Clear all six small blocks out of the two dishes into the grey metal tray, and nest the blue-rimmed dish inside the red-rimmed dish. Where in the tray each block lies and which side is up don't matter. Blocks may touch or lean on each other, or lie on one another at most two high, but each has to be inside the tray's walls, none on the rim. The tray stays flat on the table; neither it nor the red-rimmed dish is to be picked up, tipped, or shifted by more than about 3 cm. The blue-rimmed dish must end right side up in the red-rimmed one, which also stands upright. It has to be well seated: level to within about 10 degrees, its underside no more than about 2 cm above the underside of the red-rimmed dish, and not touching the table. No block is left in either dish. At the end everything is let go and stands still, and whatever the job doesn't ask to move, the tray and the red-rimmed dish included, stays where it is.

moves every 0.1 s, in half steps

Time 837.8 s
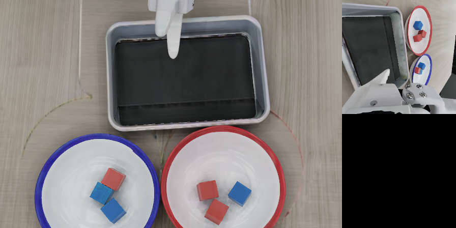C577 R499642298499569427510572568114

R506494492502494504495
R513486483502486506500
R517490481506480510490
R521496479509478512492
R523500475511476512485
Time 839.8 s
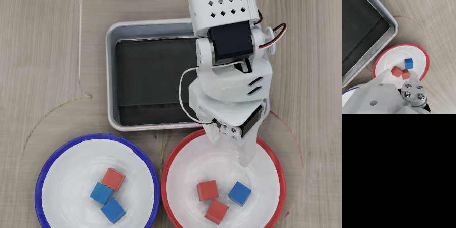C577 R515641271505594467423524559031

R519508485506484506500
R517508487504488504500
R517508485504486504500
R517508487504488504500
R516510489502492502500
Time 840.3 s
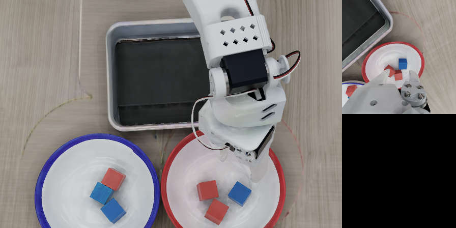C577 R517642267504596471418520554031

R516510489500492502500
R516510489500492502500
R516512489500494500500
R514512491
R512508497
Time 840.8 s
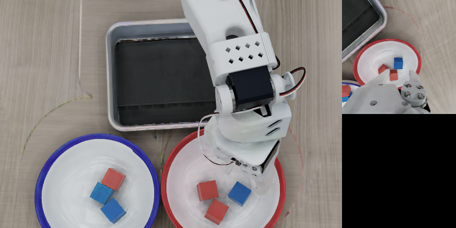C577 R519643265505595471417520552031

R510506502
R510504502
R510502500
R510502502
R510502502
R506504502
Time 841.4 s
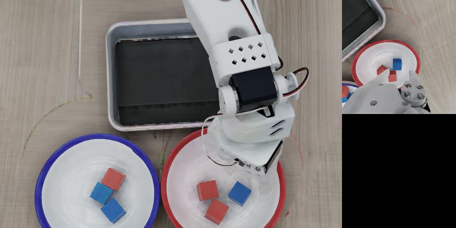C577 R519644265505596471417520551031

R504504502
hold
hold
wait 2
R494510494500504500500
R487520489500508500500
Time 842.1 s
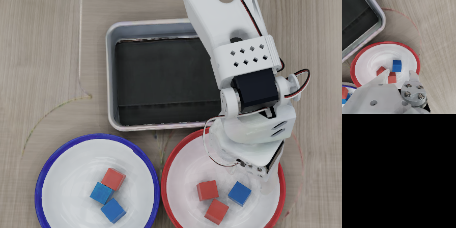C577 R520645265505596472416519551031

R489526486500508500500
R493524488
R492524490
R490526490
R490524490
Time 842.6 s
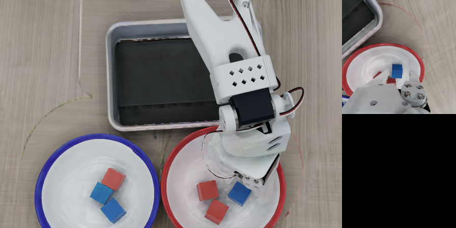C577 R520652263504596472416519551031

R492522492
R494512492
R494506492496504498500
R494502492496504498469
R492500496500504500469
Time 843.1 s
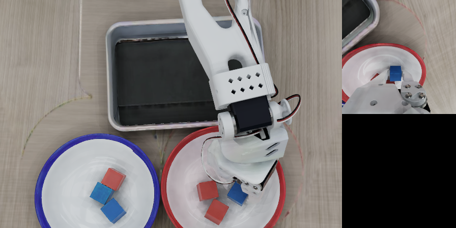C577 R520653261505595470416520551018

R492500498500504500482
R492502498500504500482
R492502498500504500482
R490482504
R492462510500504500490
R491450518
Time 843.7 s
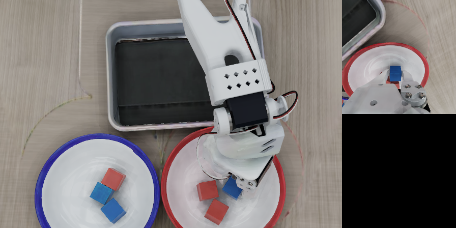C577 R518651263504596472417519553018

R491438518498504498490
R495460512
R498484502
hold
hold
hold
